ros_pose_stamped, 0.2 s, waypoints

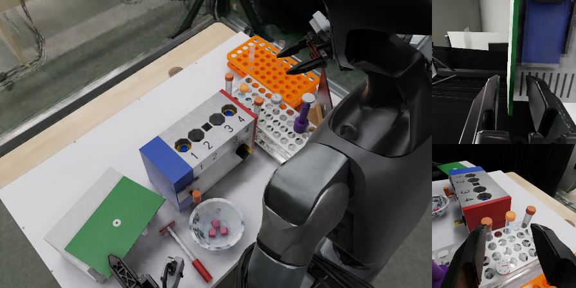R 267 -163 189, 40 89 -24, 91 -41 -1, 45. L 188 356 98, 100 4 -1, -1 0 -100, 27. Camera -75 345 773, 41 -36 -84, -66 -75 0
right_pose: {position: {x: 0.2673, y: -0.1628, z: 0.1894}, orientation: {x: -0.663, y: -0.423, z: -0.517, w: 0.340}}
right_gripper: {position: 0.0446}
left_pose: {position: {x: 0.1881, y: 0.3564, z: 0.0978}, orientation: {x: -0.510, y: 0.493, z: -0.489, w: 0.508}}
left_gripper: {position: 0.0269}

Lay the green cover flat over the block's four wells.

right_pose: {position: {x: 0.2669, y: -0.1626, z: 0.1893}, orientation: {x: -0.661, y: -0.424, z: -0.516, w: 0.341}}
right_gripper: {position: 0.0449}
left_pose: {position: {x: 0.1947, y: 0.3603, z: 0.0998}, orientation: {x: -0.514, y: 0.485, z: -0.488, w: 0.513}}
left_gripper: {position: 0.0263}
